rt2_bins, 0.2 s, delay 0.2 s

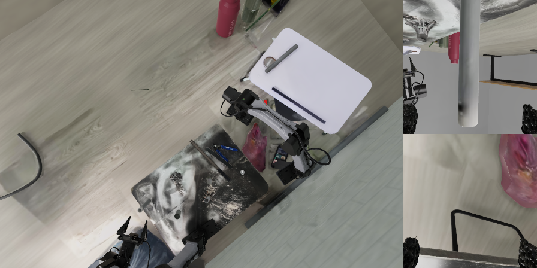R 399 -194 340, -16 0 -99, -92 -38 14, 77. L 258 488 408, 60 -67 -45, 74 67 -1, 78. Camera 374 56 1330, 6 -4 -100, -56 -83 0

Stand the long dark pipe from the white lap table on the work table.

0 144 87 126 109 115 120 43 128 128 128 128 128 128 43
